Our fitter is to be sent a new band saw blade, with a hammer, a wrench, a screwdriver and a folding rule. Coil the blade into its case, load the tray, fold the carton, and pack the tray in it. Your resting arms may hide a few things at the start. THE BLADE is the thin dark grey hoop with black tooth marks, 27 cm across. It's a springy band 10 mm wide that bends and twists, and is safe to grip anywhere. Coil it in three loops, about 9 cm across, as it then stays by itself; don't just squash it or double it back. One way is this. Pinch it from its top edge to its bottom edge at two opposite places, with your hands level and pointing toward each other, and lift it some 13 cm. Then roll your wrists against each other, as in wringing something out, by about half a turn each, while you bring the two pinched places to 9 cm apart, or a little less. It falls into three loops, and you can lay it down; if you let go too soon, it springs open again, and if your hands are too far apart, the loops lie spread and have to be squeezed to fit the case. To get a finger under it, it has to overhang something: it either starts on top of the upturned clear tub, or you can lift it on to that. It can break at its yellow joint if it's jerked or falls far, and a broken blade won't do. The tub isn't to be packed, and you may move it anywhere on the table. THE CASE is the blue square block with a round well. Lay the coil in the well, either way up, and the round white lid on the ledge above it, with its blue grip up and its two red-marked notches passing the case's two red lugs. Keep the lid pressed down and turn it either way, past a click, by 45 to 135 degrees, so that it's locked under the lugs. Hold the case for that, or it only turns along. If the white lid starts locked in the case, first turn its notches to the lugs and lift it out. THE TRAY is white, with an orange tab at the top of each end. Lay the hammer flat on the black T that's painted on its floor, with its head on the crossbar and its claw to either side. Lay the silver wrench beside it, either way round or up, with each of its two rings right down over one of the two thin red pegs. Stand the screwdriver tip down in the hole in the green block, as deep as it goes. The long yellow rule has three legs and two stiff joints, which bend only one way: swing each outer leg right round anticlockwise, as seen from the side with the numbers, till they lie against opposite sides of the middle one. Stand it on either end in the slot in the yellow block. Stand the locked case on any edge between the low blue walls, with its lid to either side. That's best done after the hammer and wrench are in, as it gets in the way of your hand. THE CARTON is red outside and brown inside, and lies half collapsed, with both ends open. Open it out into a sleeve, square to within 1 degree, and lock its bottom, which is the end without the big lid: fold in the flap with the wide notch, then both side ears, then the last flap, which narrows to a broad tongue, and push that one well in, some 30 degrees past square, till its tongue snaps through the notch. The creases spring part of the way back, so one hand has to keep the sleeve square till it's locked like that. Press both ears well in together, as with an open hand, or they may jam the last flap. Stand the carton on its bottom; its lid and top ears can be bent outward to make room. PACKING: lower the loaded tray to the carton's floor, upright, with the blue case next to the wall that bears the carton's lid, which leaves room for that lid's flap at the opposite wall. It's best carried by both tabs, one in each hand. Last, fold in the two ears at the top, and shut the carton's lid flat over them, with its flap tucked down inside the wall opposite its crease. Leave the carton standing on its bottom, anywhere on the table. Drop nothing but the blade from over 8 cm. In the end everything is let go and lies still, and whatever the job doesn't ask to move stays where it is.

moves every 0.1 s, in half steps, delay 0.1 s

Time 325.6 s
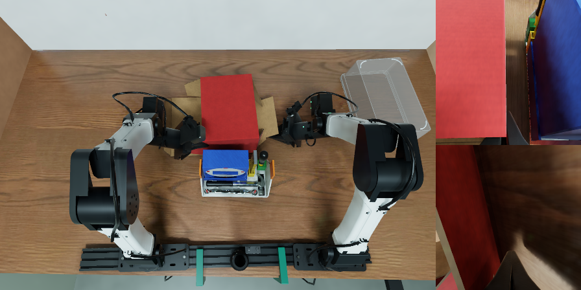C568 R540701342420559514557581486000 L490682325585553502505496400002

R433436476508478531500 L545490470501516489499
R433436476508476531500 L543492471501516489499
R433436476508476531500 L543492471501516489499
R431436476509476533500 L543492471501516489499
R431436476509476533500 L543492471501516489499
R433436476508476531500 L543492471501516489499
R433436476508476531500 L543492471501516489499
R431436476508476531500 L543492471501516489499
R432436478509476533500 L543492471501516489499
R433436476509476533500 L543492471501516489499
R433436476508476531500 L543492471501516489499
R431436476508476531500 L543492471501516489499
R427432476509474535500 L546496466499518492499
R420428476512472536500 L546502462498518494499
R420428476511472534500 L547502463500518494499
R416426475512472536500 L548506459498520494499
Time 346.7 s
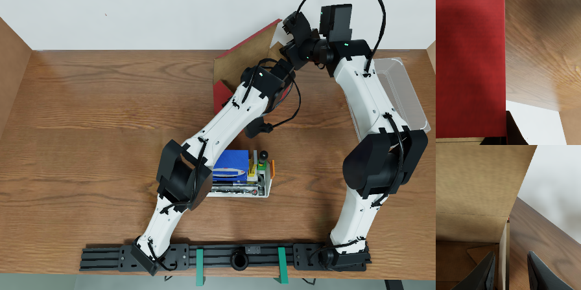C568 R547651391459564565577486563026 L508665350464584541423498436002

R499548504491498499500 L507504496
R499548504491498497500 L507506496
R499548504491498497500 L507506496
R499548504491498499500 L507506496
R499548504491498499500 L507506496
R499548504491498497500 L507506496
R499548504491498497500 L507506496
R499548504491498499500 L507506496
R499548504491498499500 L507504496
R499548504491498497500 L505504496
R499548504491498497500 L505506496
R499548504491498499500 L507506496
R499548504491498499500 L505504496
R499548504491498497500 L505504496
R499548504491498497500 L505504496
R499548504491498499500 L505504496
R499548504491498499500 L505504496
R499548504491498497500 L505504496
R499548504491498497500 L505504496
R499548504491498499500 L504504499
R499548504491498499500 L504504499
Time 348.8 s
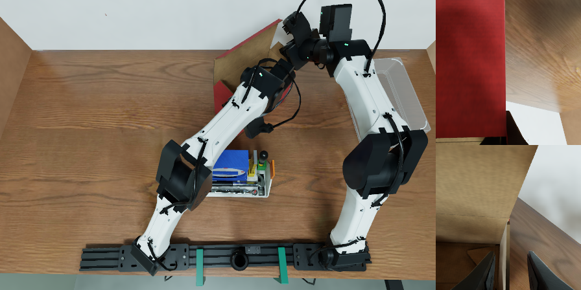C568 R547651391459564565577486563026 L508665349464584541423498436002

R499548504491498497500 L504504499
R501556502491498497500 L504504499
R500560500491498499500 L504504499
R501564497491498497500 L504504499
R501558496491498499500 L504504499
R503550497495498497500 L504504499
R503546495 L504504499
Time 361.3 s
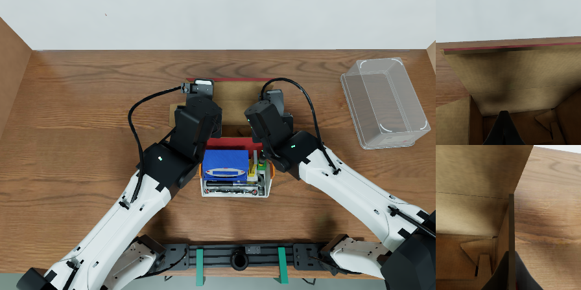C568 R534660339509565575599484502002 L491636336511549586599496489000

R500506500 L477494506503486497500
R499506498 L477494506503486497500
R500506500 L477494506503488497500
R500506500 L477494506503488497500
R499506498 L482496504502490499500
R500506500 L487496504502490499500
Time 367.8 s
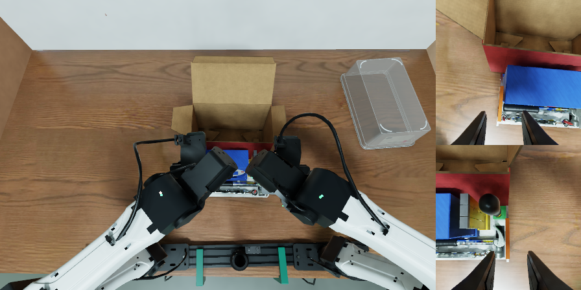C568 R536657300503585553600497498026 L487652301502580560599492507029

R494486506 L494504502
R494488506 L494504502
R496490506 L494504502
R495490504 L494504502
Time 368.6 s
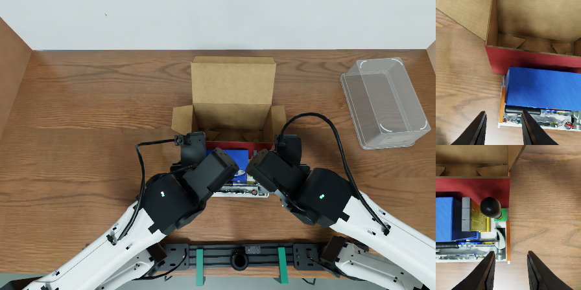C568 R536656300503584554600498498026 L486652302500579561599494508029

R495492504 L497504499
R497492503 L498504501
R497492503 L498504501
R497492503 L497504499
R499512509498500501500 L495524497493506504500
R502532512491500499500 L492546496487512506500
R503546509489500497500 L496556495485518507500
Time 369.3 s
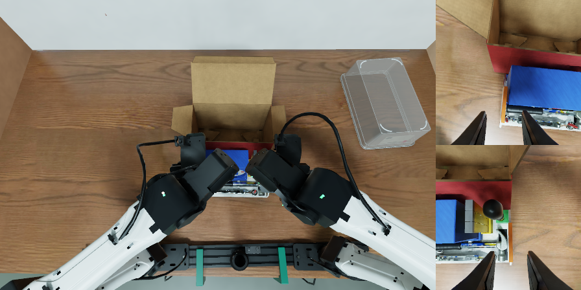C568 R535656301502584555600499497026 L486654301499580560600495508029

R508560504486498496500 L498554494485520507500
R509554495485496494500 L503534495489518504500
R509552489487496494500 L503528495492512501500
R505550490490496495500 L504528499497508499500
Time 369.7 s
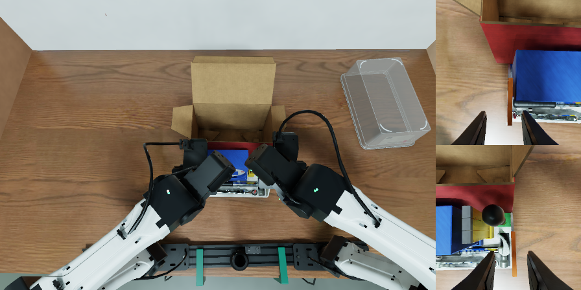C568 R534660303502585553600500496026 L485662300499583556600500502029

R507548489490496495500 L502526499497506499500
R509546489490496495500 L501522497497506499500
R509544489492496494500 L504516499499506496500
R509544489492498494500 L504516499
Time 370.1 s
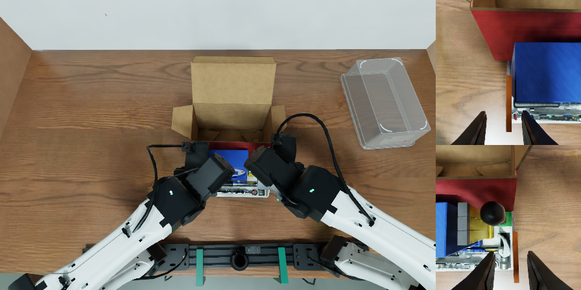C568 R534663303501585553600500497026 L485666300500584555600500500029

R509540489492498494500 L504516499
R507536489492498496500 L504510499
R507532489492498496500 L502506499
R509530489492498496500
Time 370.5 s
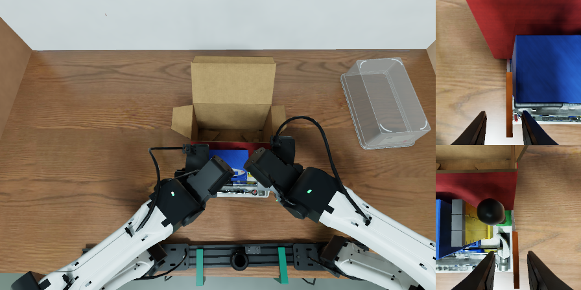C568 R534665303501585553600500497026 L485669300500584555600500500029

R505522490492496496500 L507496502
R503516489495496497500 L509492501
R503516491495496497500 L509492501
R503516491495498497500 L508492504
R506516492495498497500 L508492504
R506516492495498497500 L508492504
R504516492495498497500 L509492503
R504516492495498497500 L509492503
R506516492495498497500 L509492503
R506516492495498497500 L508492504
R504516492495498497500 L508490504
R506516492495498497500 L508490504
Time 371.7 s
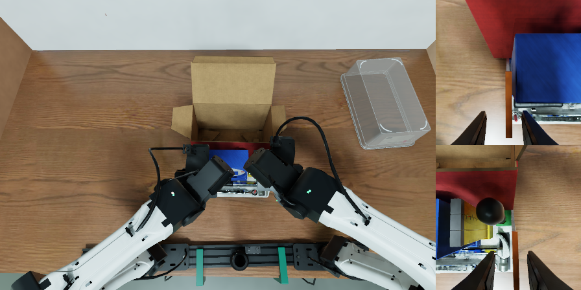C568 R534666303501585553600500497026 L485669300500584554600500499029

R506516492495498497500 L508490504
R506516492495498497500 L508490504
R504516492495498497500 L508490504
R506516492495498497500 L508490504
R506516492495498497500 L508490504
R504516492495498497500 L508490504
R504516492495498497500 L506490504
R504516492495498497500 L506492504
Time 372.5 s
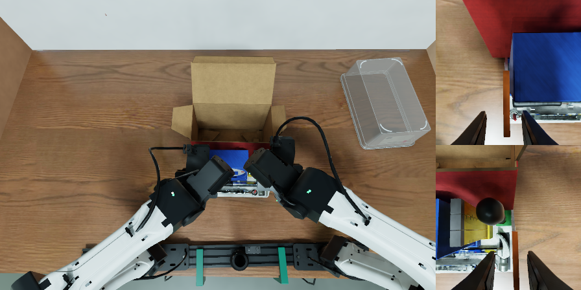C568 R534666303501585553600500497026 L486669300501584554600500498029

R504516492495498497500 L503494503
R504516492495498497500 L501494504
R504514492495498497500 L501494504
R503510495 L501494504
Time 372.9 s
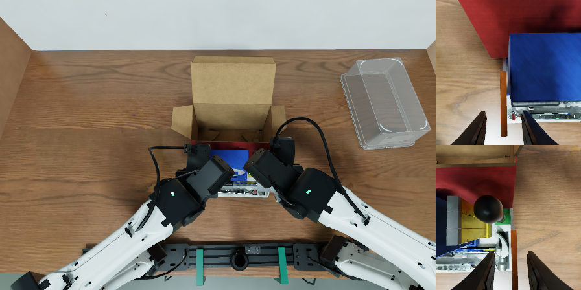C568 R535667302502585552600500497026 L486669300502584554600499498029

R501506497 L501494504
R501506497 L501494504
R501506497 L501496504
R501504497 L499496503
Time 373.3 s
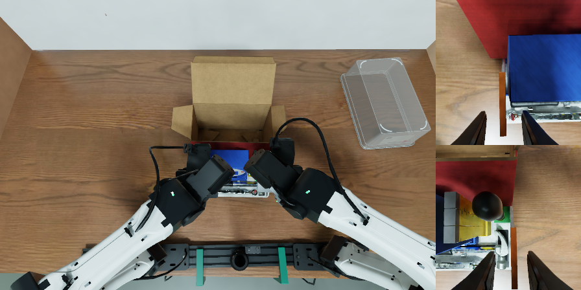C568 R535667302502586551600499497026 L486669300502584554600499497029

hold
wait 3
R502502499500500500474 L500500500502500499471
R500502500500500500474 L500500500502500499471
R500500500500500500493 L500500500500500500491
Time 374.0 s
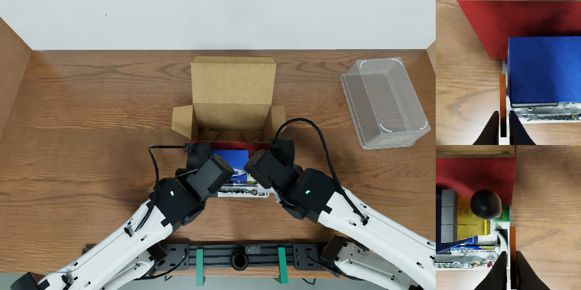C568 R535668302502586551600499498006 L486668300502584554600499498006

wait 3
R496468506506502504497 L506472504505502496497
R494436513511502509497 L507442508508504493497
R493414511511502509497 L509420508508504493497
R494396513513502508497 L509406510513502494497
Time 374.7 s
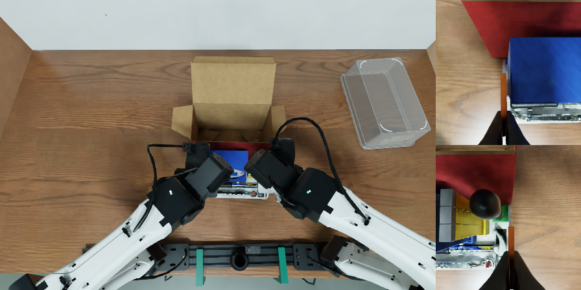C568 R535666301501587549600500498004 L486666300502585553600499498004

R496376514515502508497 L509388510513502494497
R496364514515502506497 L509376510513502494497
R498356513515502506497 L509368510513502494497
R496360514514502504497 L508370510511502494497
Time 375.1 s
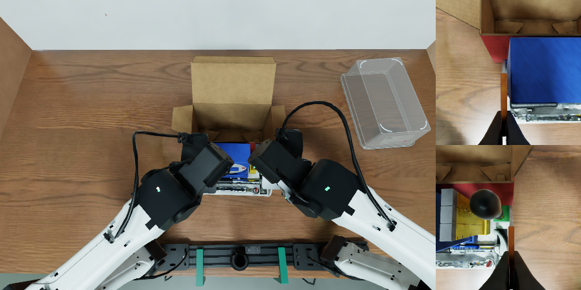C568 R535650300501587550600501498004 L486651299503585553600498497004

R496366512515502506497 L507376508511500494497
R496370512515502506497 L507380508511502494497
R496384512516502505497 L507394508513500496497
R497396511518502504497 L507406508517500494497
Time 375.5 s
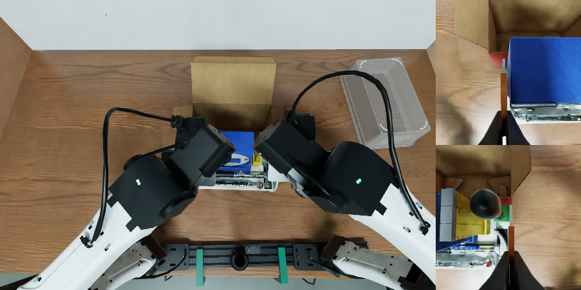C568 R535632300501586550600501498004 L486632299503584554600498497004

R496412514523502505497 L505422509519500494497
R498420513523502505497 L506430511520500496497
R500432519525502504497 L507442515522500495497
R501440523527502504497 L509450520523500494497
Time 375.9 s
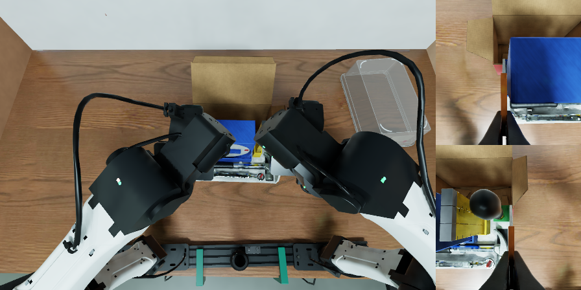C568 R534622302500583555600501498004 L485622301503581559600499497004

R502450537524504503497 L507460534522498495497
R501450552526504502497 L505462547522496495497
R496458571524504503497 L503468566520498496497
R494464582520504502497 L503476579518498496497
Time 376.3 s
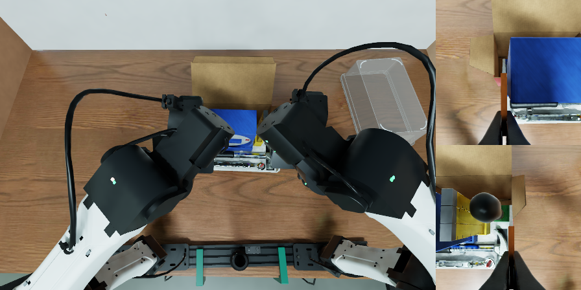C568 R534618306501579561600501497004 L485618305503576565600499497004

R489472588515504501497 L499486587513500496497
R485478583513504502497 L495492582509502497497
R485482562509502503497 L496494558508502497497
R490484552506502504497 L501496548503502497497
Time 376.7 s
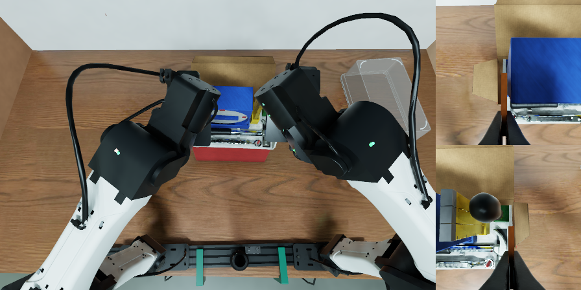C568 R533617319502576565600500496004 L483618318503573568600499497004

R494480546506502504497 L504496545
R495480548506502504497 L507492546503502497497
R493476536508502506497 L507488534505502496497
R496472531508502506497 L508486529505502496497
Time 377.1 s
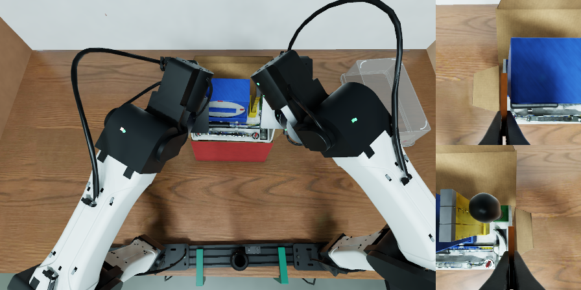C568 R532619325503578563600499496004 L483620325503575566600499497004

R497472530508502506497 L509484527505502496497
R497472530508502506497 L511486528505502496497
R501474527508502506497 L513488525505502496497
R500474525508502506497 L512488523505502496497
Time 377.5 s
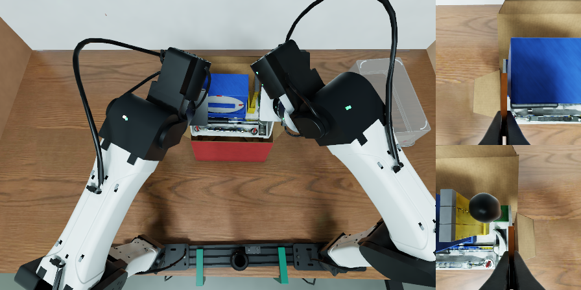C568 R531620329503579562600500496004 L482620328503576565600499497004

R500472525508502506497 L512486523505502496497
R498472526508502506497 L511486522505502496497
R498470520510502505497 L511484515507502496497
R500470513510502505497 L512484511507502496497
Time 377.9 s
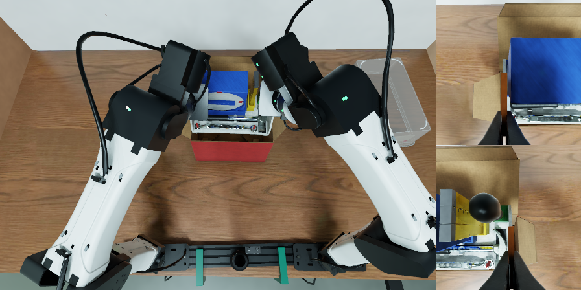C568 R531621332503580561600500496004 L482621331503577564600499497004

R501468508510502505497 L511482509507502496497
R501468508510502505497 L511482509507502496497
R501468508510504505497 L511482509507502496497
R501470508510502505497 L513484506507502496497
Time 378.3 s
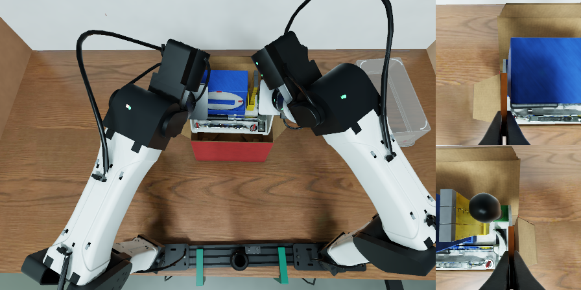C568 R531621332503580560600500496004 L482621331503577564600499497004

R501470508510502505497 L513484506507502496497
R501470508510502505497 L510484505507502496497
R501470508510502505497 L510484505507500496497
R501470508510502505497 L510484505507500496497
R501470508510502505497 L510484505507500496497
R501470508510502505497 L510484505507502496497
R501470508510502505497 L510484505507502496497
R500474506508502506497 L508488504506500498497
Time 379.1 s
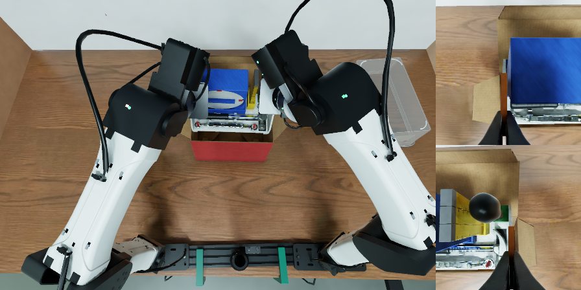C568 R531620332503579561600499496004 L482620332503576565600499497004

R499480503506502506497 L507492502
R498486501506502504497 L506496500
R498488501504502505497 L506498500
R498488501504504505497 L506498500
R498488501504504505497 L506498500
R498488501504504505497 L506498500
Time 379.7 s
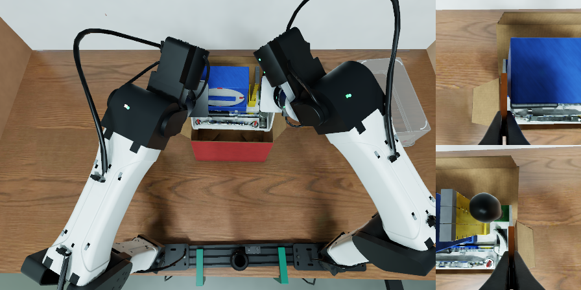C568 R532618333503578562600500496004 L483619332504575566600498497004

R499488503504504505497 L506498500
R499488503504504505497 L506498500
R499490503504504505497 L506500500
R499492503504504505497 L506500500
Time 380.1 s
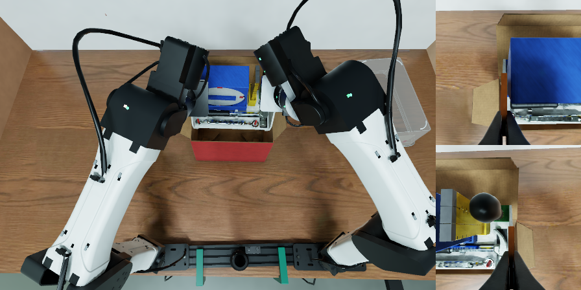C568 R532618333503578563600499496004 L483619332504575566600498497004

R498492501504504505497 L506502498
R498492501504504505497 L506502498
R501492502504504505497 L506502498
R501492502504504505497 L506502498
R501492502504504505497 L506500498
R501504497502504506497 L506512494497500499497
R500514494499504504497 L507522489
R501524491497502505497 L506532487494500500497
R502532487496504506497 L506540481491500499497
R502530487496504506497 L506538481491500499497
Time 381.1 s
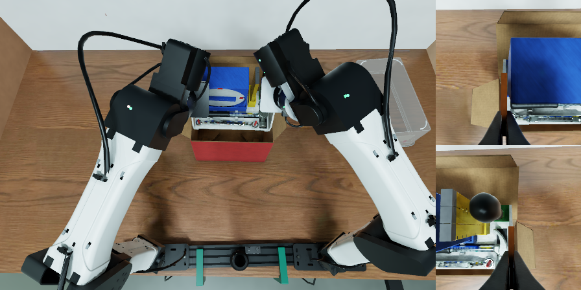C568 R532620333502578562600500496004 L483621333503575566600498497004

R503528489496504506497 L505536484493500498497
R504526492495504504497 L506536487491500499497
R503528495493504504497 L505536490491500497497
R501528497493504504497 L506536492489500497497
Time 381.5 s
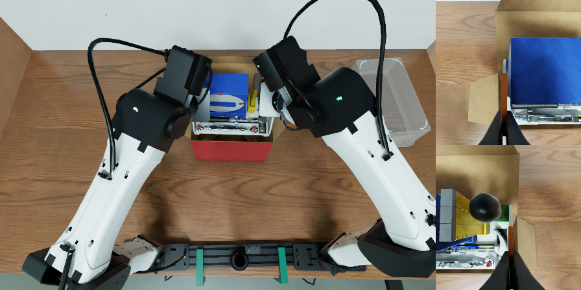C568 R532625333503580560600499497004 L483625332503577564600498497004

R500530500494504506497 L504536494489500499497
R498528501494504506497 L505536496489502499497
R500530500493504504497 L506538498489502499497
R500530500493504504497 L506538498489502497497
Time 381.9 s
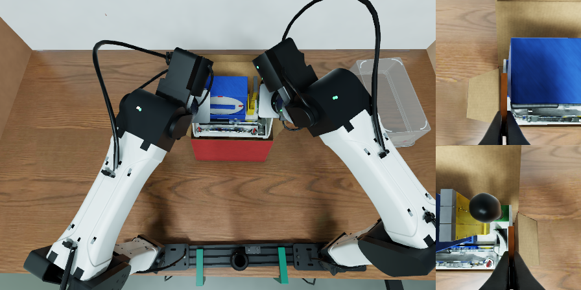C568 R532627333502581558600500497004 L483628332502578562600499498004

R498534501491504505497 L504542499487502498497
R498534501491504505497 L504542499487502498497
R497528499493504504497 L503536497489502499497
R496524499496502506497 L501530496491500499497
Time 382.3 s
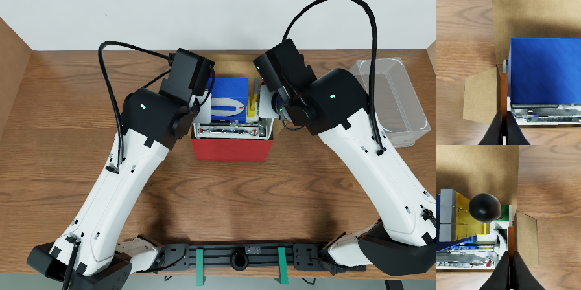C568 R532629333502583556600499497004 L483630333503579561600499497004

R494520500496502506497 L499528496491500499497
R495518497496504506497 L501526496491500499497
R497516497496504506497 L503524495491502499497
R497514497496504506497 L503524495491502499497
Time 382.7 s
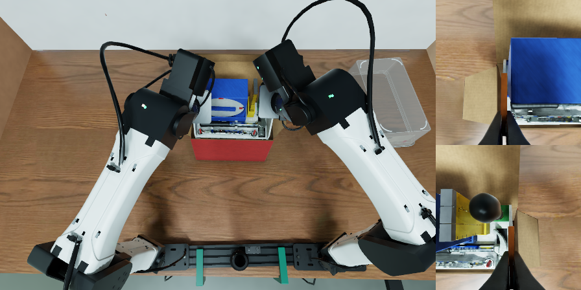C568 R532630334502583556600500497004 L483631333502580560600499498004

R497514497496504506497 L503524495493500498497
R495514497496504506497 L501524496493500498497
R495514497497504505497 L501524496491502499497
R495514497496504506497 L501524496491500499497
R495514497496504506497 L501524496491500499497
R495514497497504505497 L501522496491500499497
R495514497496504506497 L501522496491500499497
R495514497496504506497 L501522496493500498497
R495514497497504505498 L501522496493500498497
R495514497497504505498 L501524496491500499497
R494528496493504504498 L500536494489500499497
R494540496491504505497 L500548494487500498497
R494554496489504504497 L500562494485500499497
R496558495487504506497 L499566492483500499497
R496568495489504506497 L501576491485502499497
R496578495491504505497 L502586493487502498497
